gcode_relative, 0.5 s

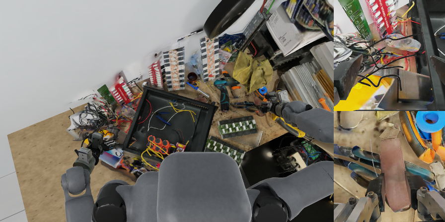R 488 -422 42, 41 16 -90, 36 -93 0, 29. L 298 338 183, 80 -20 -57, -25 -97 -2, 88. Camera 38 56 1267, 31 2 -95, 3 -100 -1

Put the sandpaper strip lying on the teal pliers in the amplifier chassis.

T1 G91 G1 X-6.4 Y-1.8 Z22.4 A0.0 B-0.1 C-0.1 S13.5
